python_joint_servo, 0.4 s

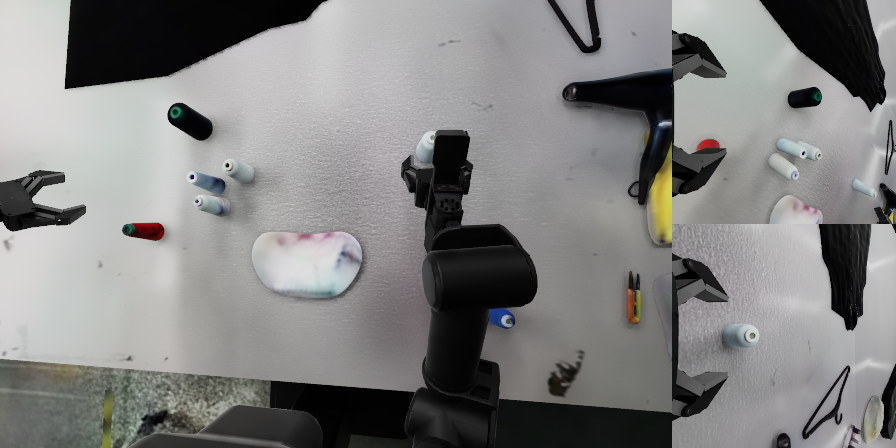R joints -2 -10 -9 -127 -23 81 -12, 466 -287 132, 69 -3 -73, -5 -100 0, 83. L joints 7 102 -26 -93 62 1 -39, 404 467 193, 38 -46 -80, -77 -63 0, 83. Camera 296 -200 792, 7 16 -98, 1 -99 -16
right.servo_j([-0.027, -0.173, -0.151, -2.211, -0.403, 1.411, -0.205])
right.gripper.move(0.083)
left.servo_j([0.117, 1.785, -0.445, -1.629, 1.086, 0.026, -0.687])
left.gripper.move(0.083)

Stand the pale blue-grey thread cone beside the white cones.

right.servo_j([-0.086, -0.218, -0.081, -1.980, -0.420, 1.226, -0.205])
right.gripper.move(0.074)
left.gripper.move(0.084)
